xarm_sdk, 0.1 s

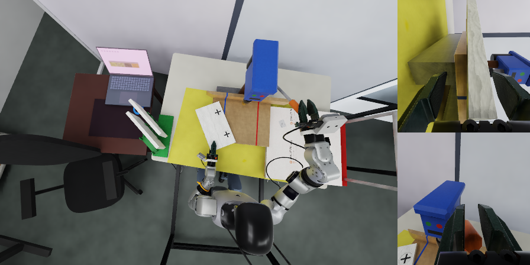R 430 -133 453, 98 20 -5, 21 -98 8, 17. L 287 119 97, 100 1 -3, 3 -1 100, 59. Camera 234 196 884, 13 2 -99, 12 -99 0
right.set_servo_cartesian([430.0, -132.9, 453.3, 119.6, -84.5, 72.2])
right.set_gripper_position(182)
left.set_servo_cartesian([287.0, 118.6, 97.3, 91.6, -0.6, 90.6])
left.set_gripper_position(630)

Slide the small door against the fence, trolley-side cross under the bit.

right.set_servo_cartesian([429.9, -132.7, 453.5, 119.1, -84.6, 72.8])
right.set_gripper_position(172)
left.set_servo_cartesian([286.4, 114.3, 102.1, 90.6, -0.1, 90.1])
left.set_gripper_position(633)
